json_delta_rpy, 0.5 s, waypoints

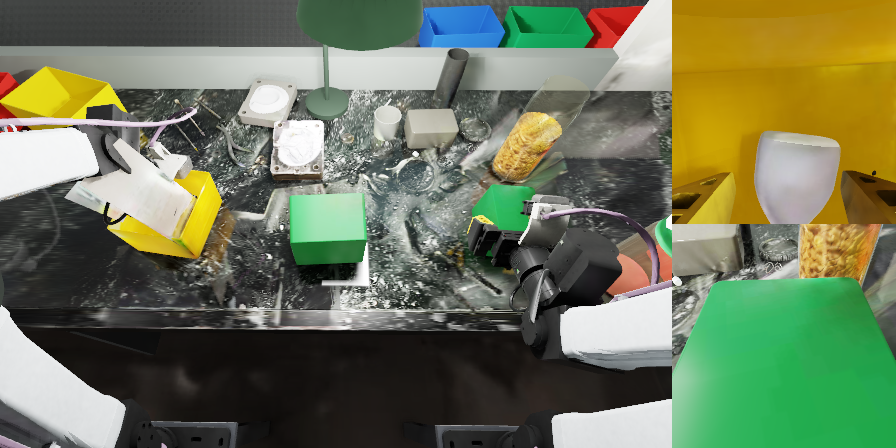R 350 -309 54, 92 -8 -39, -8 -100 0, 94. L 384 315 24, 23 -4 -97, -17 -98 0, 54. Camera 59 -1 553, 50 1 -87, 1 -100 0

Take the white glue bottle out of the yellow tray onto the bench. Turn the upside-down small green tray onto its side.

{"right": {"position": {"x": -0.3, "y": -0.2, "z": -0.3}, "rotation": {"roll": 0.0, "pitch": 0.1, "yaw": -0.1}, "grip": 0.66}, "left": {"position": {"x": 0.2, "y": -0.1, "z": -0.1}, "rotation": {"roll": 0.0, "pitch": -0.1, "yaw": 0.0}, "grip": 0.16}}
